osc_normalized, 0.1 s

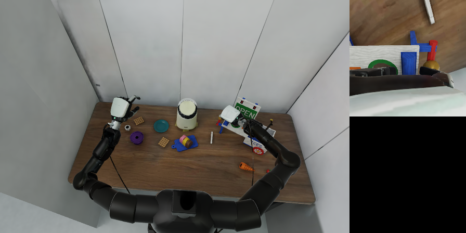R 574 -256 117, 23 -13 -97, 49 87 0, 42, tips -43 123 171, -42 190 164, -32 123 99, -54 126 97, -74 129 93. L 517 260 314, 67 -55 -50, 50 -15 85, 39, tips 11 123 180, 13 184 175, 16 127 110, 35 129 106, 53 131 102. Camera -137 25 1165, 57 4 -82, 6 -100 0

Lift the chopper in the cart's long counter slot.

[0.003, 0.002, -0.016, 0.000, 0.000, 0.000, 0.22, 0.000, 0.000, 0.000, 0.000, 0.000, 0.000, 0.000, 0.000, 0.000, 0.000, 0.000, 0.000, 0.000, 0.000, 0.000, 0.000, 0.000, 0.000, 0.000, 0.000, 0.000, 0.07, 0.000, 0.000, 0.000, 0.000, 0.000, 0.000, 0.000, 0.000, 0.000, 0.000, 0.000, 0.000, 0.000, 0.000, 0.000]
